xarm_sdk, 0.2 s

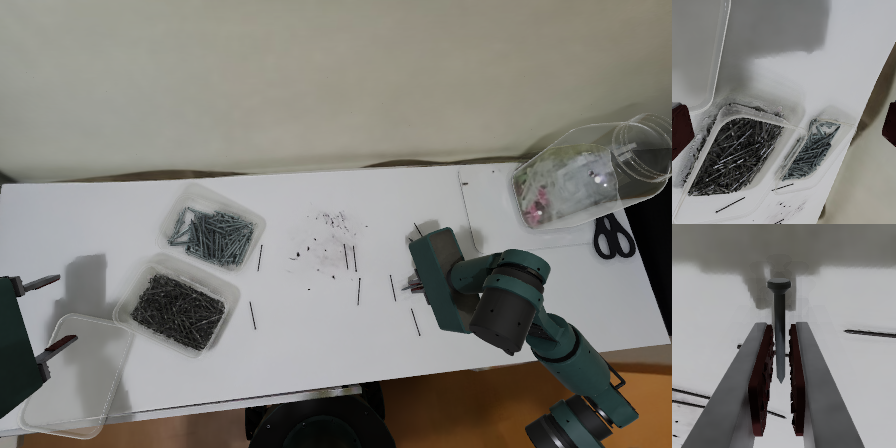R 436 -183 44, 5 12 -99, -97 -24 -8, 6. L 444 383 124, 45 -19 -88, 89 7 44, 86. Camera 382 38 697, 27 -12 -96, -11 -99 10
right.set_servo_cartesian([435.7, -183.1, 44.2, -175.3, 5.7, -75.8])
right.set_gripper_position(63)
left.set_servo_cartesian([444.2, 382.7, 124.3, 153.3, 11.4, 88.9])
left.set_gripper_position(850)

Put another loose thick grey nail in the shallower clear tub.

right.set_servo_cartesian([460.8, -128.9, 41.1, -169.8, 6.7, -72.7])
right.set_gripper_position(0)
left.set_servo_cartesian([444.2, 382.6, 124.3, 153.3, 11.4, 88.9])
